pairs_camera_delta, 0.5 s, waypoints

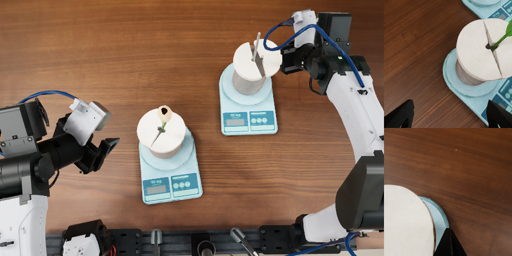R 237 -196 818, -22 -37 90, 96 -25 13, 0. L -184 12 684, 45 -26 85, 77 60 -22, 60. Camera 889, 1 -30 -95

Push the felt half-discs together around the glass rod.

R: position x=-19 y=+3 z=-3 rotation rx=+0.4 ry=-0.6 rz=-2.1 | L: position x=+0 y=+0 z=+0 rotation rx=-0.1 ry=+0.0 rz=+0.0 grip=+1
